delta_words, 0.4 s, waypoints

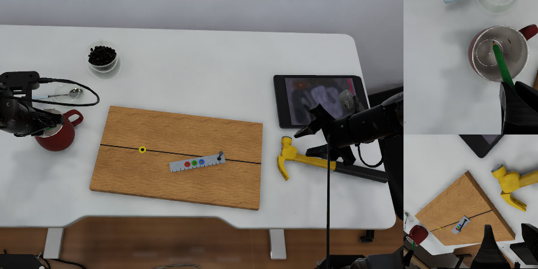R 267 710 315, -49 86 13, 59 44 -68, 45. L -331 714 340, -2 98 22, 100 0 7, 9. Camera 844, 4 91 42, 100 -4 0

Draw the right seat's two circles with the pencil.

R right 0 open 1 L left 2 down 14 near 3 tipaway 0 close 9
